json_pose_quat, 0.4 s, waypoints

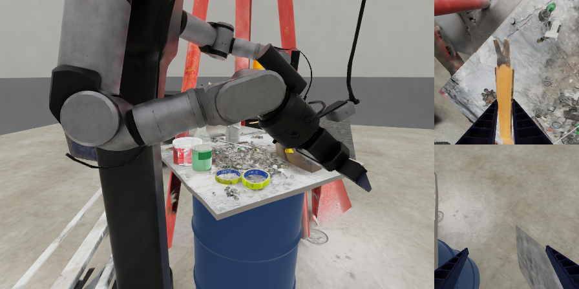R 441 -232 104, 79 10 -60, 14 -99 2, 103. L 479 385 100, 6 17 -98, -27 -94 -18, 21. Camera 129 -661 314, 8 95 -29, 100 -8 0
{"right": {"position": [0.441, -0.232, 0.104], "rotation": [0.022, -0.892, -0.067, -0.447], "gripper": 0.103}, "left": {"position": [0.479, 0.385, 0.100], "rotation": [0.089, -0.986, 0.141, -0.017], "gripper": 0.021}}

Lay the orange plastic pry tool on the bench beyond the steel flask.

{"left": {"position": [0.476, 0.395, 0.053], "rotation": [0.091, -0.974, 0.208, -0.017], "gripper": 0.000}}
